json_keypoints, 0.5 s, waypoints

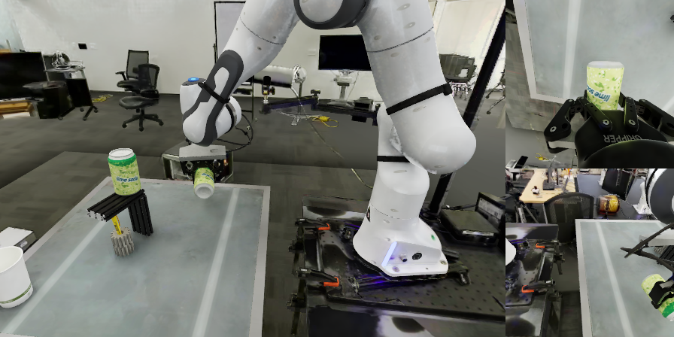R 536 -213 82, 1 -11 -99, 97 22 -1, 67. Camera 287 593 573, 9 -88 -47, -99 -11 1
{"arm": {"points": [535.1, -199.3, 201.7, 494.1, -222.5, 83.1, 578.8, -203.1, 81.9]}}

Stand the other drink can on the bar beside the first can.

{"arm": {"points": [549.7, -73.2, 398.5, 545.3, -146.1, 300.5, 590.5, -136.0, 302.0]}}
